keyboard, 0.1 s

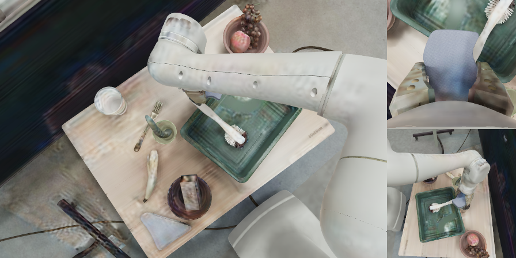R 18 718 192, 23 97 -2, -11 1 -99, 72. Camera 888, -1 100 9, 100 1 0

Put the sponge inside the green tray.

> d6 q1 x40
